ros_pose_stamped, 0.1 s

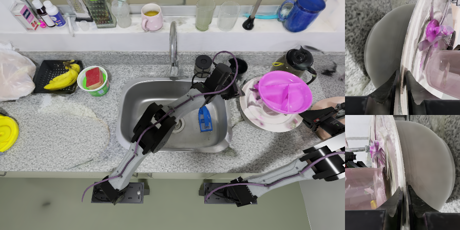R 318 -532 280, 86 39 -33, -20 -33 -92, 4. L 407 -299 281, 34 -83 -44, -12 -51 85, 8. Camera 3 -2 978, 40 1 -92, 1 -100 -1
right_pose: {position: {x: 0.3177, y: -0.5322, z: 0.2803}, orientation: {x: -0.730, y: 0.364, z: -0.364, w: 0.450}}
right_gripper: {position: 0.0045}
left_pose: {position: {x: 0.4071, y: -0.2992, z: 0.2810}, orientation: {x: 0.849, y: 0.034, z: 0.183, w: 0.494}}
left_gripper: {position: 0.0081}

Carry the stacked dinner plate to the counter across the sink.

right_pose: {position: {x: 0.3190, y: -0.5369, z: 0.3135}, orientation: {x: -0.721, y: 0.356, z: -0.384, w: 0.453}}
right_gripper: {position: 0.0000}
left_pose: {position: {x: 0.4102, y: -0.3021, z: 0.3108}, orientation: {x: 0.836, y: 0.029, z: 0.197, w: 0.511}}
left_gripper: {position: 0.0000}
